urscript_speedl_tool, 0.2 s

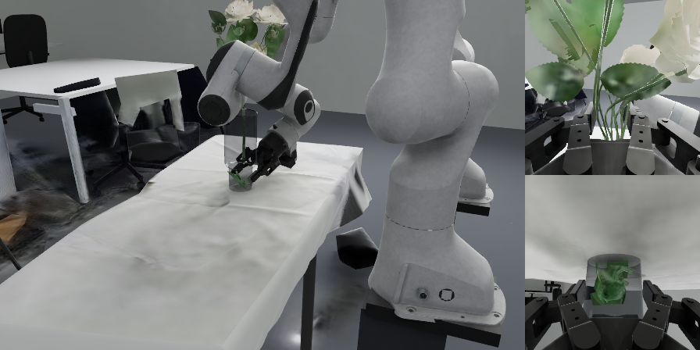R -52 489 1292, -64 49 -59, 68 0 -74, 66. L -56 213 1289, 13 -3 99, 99 0 -13, 34. Camera 526, 0 35 94, 100 -1 0

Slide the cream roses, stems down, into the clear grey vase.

speedl(in_tool([0.000, 0.000, 0.000, 0.00, 0.00, 0.00]), a=5) # right
rq_move(178) # right
speedl(in_tool([-0.100, 0.003, -0.033, 0.00, 0.13, -0.01]), a=5) # left
rq_move(255) # left
